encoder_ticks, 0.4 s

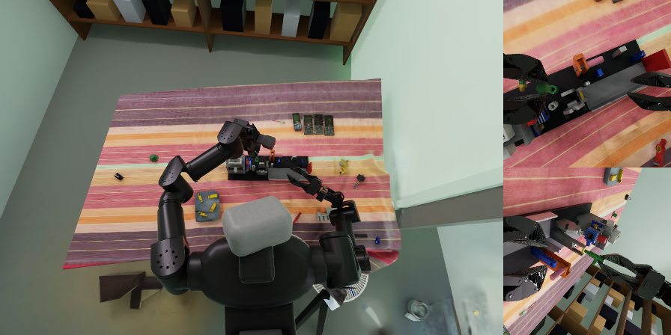R joints 8 -24 -2 -67 4 -52 46, 399 -196 95, 61 78 -17, 74 -47 49, 29. L joints -66 15 -72 -78 -16 30 -85, 486 -29 161, -10 -22 -97, -87 48 -2, 15. Camera 66 0 1286, 30 0 -96, -5 -100 -2
2135,1780,2029,1280,2094,1455,2568,29,1297,2223,1223,1156,1870,2391,1085,15

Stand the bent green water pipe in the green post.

2135,1780,2029,1280,2094,1455,2568,28,1303,2221,1221,1173,1879,2386,1098,0
